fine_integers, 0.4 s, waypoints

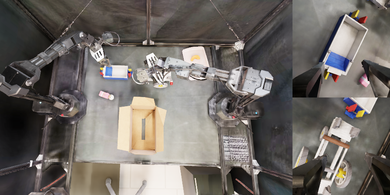R 187 -6 147, 20 36 -91, 82 46 36, 61. L 247 232 126, -14 -39 -91, -83 -45 32, 64. Camera -144 -1 987, 21 1 -98, 2 -100 -1
18692,-634,14659,-14994,-26773,-6563,6120,24737,23246,12624,23656,-13340,963,6353

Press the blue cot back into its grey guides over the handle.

21250,6257,13294,-18760,-21765,-5062,6173,21938,30002,8710,20081,-17059,4126,6448
